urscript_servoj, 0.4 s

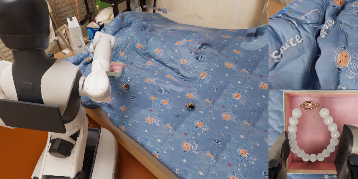R joints 17 -95 -69 -65 86 25 8, 625 -87 125, 58 -1 -82, -3 -100 -1, 55. L joints 113 -81 -89 -123 80 -2 -26, 451 242 189, 95 -13 -27, -13 -99 0, 126. Camera -482 -467 1012, 66 7 -75, 11 -99 0
servoj([0.3028, -1.6569, -1.2037, -1.1431, 1.5039, 0.4363, 0.1435]) # right
rq_move(144) # right
servoj([1.9772, -1.4105, -1.5538, -2.1478, 1.3910, -0.0421, -0.4610]) # left
rq_move(0) # left

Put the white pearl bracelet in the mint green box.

servoj([0.0915, -1.7074, -1.2629, -0.7930, 1.4539, 0.3926, 0.4620]) # right
rq_move(185) # right
